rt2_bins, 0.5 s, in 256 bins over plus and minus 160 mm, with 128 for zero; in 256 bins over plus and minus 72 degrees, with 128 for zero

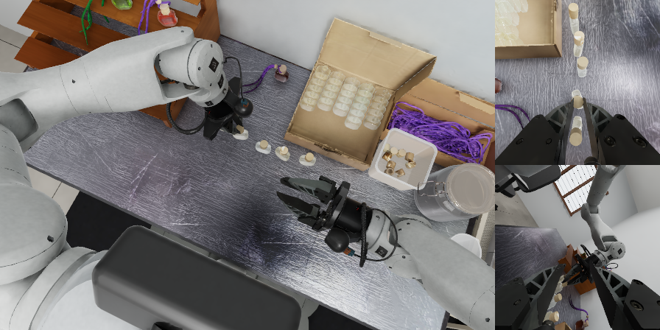R 242 -36 171, 1 100 0, 50 0 87, 46. L 354 113 58, 0 -34 -94, -100 0 0, 18. Camera 115 -17 823, 21 10 -97, 41 -91 0

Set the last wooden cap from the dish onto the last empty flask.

0 128 128 128 128 128 128 107 128 128 126 128 128 128 213
